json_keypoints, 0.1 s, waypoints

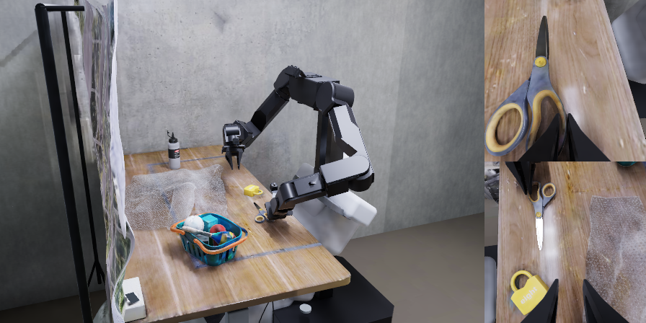R 367 11 151, 10 61 -79, 99 -16 0, 26. L 289 256 16, -6 -70 -71, -100 8 1, 9. Camera 947 1686 824, -32 -88 -34, -94 34 0
{"right": {"points": [354.9, -62.7, 245.7, 344.2, 14.3, 151.3, 389.5, 6.8, 151.3]}, "left": {"points": [296.7, 340.4, 101.2, 274.9, 257.2, 16.3, 303.3, 254.9, 16.0]}}

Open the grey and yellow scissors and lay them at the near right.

{"right": {"points": [353.9, -63.4, 245.4, 343.8, 14.4, 151.7, 389.3, 6.6, 151.7]}, "left": {"points": [298.0, 326.9, 128.3, 279.4, 243.6, 43.3, 299.4, 241.8, 43.1]}}
